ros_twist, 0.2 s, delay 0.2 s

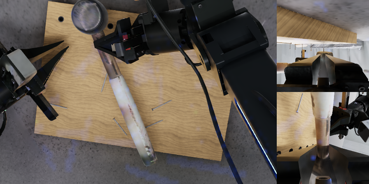R 419 83 91, -12 88 -46, -17 43 88, 20. L 411 161 55, 55 -76 -36, 80 59 -2, 9. Camera 428 4 708, -14 5 -99, -2 -100 -5

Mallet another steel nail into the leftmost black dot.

right_twist: {linear: {x: -0.002, y: 0.004, z: 0.054}, angular: {x: 0.03, y: -0.01, z: 0.01}}
right_gripper: {position: 0.000}
left_twist: {linear: {x: -0.011, y: 0.007, z: 0.009}, angular: {x: -0.11, y: 0.40, z: 0.18}}
left_gripper: {position: 0.009}
